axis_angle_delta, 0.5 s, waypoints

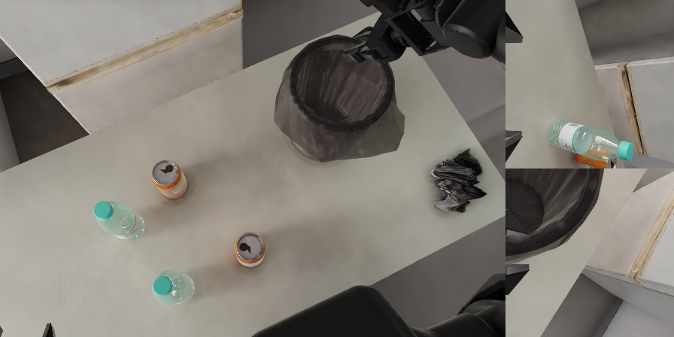R 526 -328 230, 40 31 -86, 62 -78 1, 24. L 262 431 191, 78 -30 -55, -38 -92 -3, 84. Camera 157 42 1050, 25 -10 -96, -37 -93 0

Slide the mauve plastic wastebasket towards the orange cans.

right position: -4.9 14.1 0.0; rotation: 0.35 0.29 0.89 0.4; gripper: 0.0
left position: 0.0 0.0 0.0; rotation: 0.49 0.65 -0.57 0.1
